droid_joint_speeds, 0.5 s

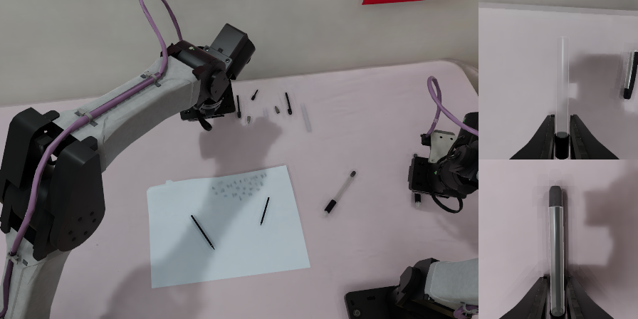R joints -31 86 31 -18 -4 -12, 233 -435 14, 29 -9 -95, -31 -95 0, 14. L joints -42 134 115 -53 -19 -43, 426 0 88, 43 6 -90, 8 -100 -2, 11. Camera 2 -5 709, 43 -7 -90, -13 -99 2

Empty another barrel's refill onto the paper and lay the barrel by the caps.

[0.01, -0.05, 0.03, -0.05, 0.01, 0.02, 1.00, 0.01, 0.20, 0.06, 0.17, -0.02, -0.02, 1.00]
